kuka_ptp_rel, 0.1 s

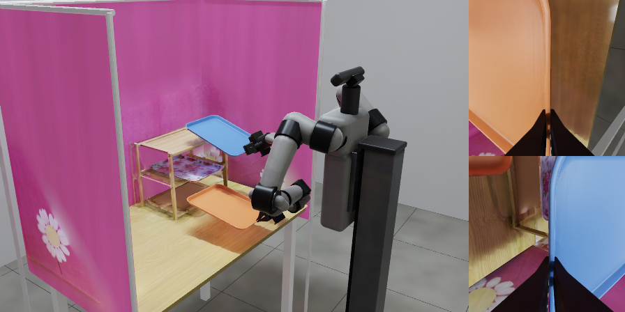R joints -40 46 -73 -138 -50 78 -33, 506 -75 295, 83 1 -56, 56 1 83, 4. L joints -11 52 -86 -134 -39 80 5, 323 94 98, 71 3 -71, -71 0 -71, 3. Torso joints 680. Base. Camera -614 1458 965, 58 -74 -34, -79 -61 0

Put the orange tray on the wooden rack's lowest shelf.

R: PTP_REL {A1 -2.85, A2 -2.82, A3 0.95, A4 2.51, A5 1.50, A6 0.06, A7 -3.22}
R: GRIP(0.0)
L: PTP_REL {A1 -1.20, A2 -6.78, A3 0.45, A4 5.05, A5 0.79, A6 1.64, A7 -2.34}
L: GRIP(0.0)
